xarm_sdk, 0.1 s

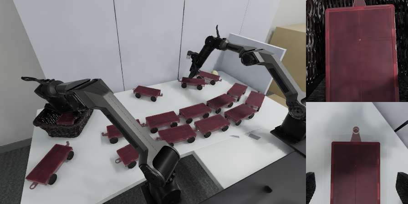R 565 -186 94, 26 32 -91, 78 -62 0, 93. L 507 549 49, 41 -13 -90, -45 -89 -8, 75. Camera -229 435 569, 74 -33 -58, -41 -91 0
right.set_servo_cartesian([565.2, -186.3, 94.1, 179.9, -24.2, 51.5])
right.set_gripper_position(794)
left.set_servo_cartesian([507.0, 549.4, 49.5, -175.0, -25.2, -29.0])
left.set_gripper_position(639)

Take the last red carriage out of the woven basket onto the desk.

right.set_servo_cartesian([565.1, -186.2, 94.1, 180.0, -24.2, 51.5])
right.set_gripper_position(799)
left.set_servo_cartesian([506.2, 548.7, 78.9, -175.1, -25.2, -28.9])
left.set_gripper_position(524)
